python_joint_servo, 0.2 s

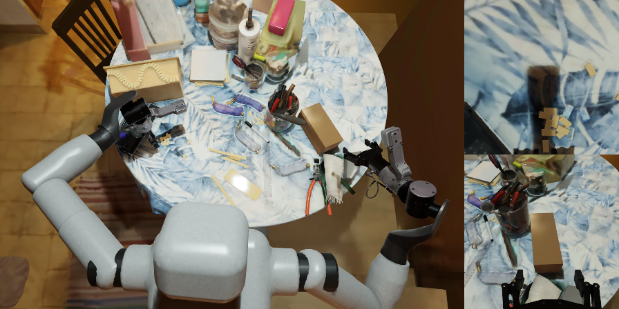R joints -29 43 57 -119 21 57 64, 359 -430 240, 74 32 -60, 38 -93 -3, 71. L joints -79 47 99 -82 -29 62 -51, 449 267 28, 0 0 -100, -87 -50 0, 17. Camera 40 -45 1177, 29 1 -96, 2 -100 0
right.servo_j([-0.498, 0.752, 0.999, -2.069, 0.363, 0.993, 1.113])
right.gripper.move(0.071)
left.servo_j([-1.382, 0.823, 1.722, -1.439, -0.513, 1.073, -0.896])
left.gripper.move(0.017)

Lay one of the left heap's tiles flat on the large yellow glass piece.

left.servo_j([-1.355, 0.817, 1.714, -1.425, -0.520, 1.060, -0.878])
left.gripper.move(0.016)
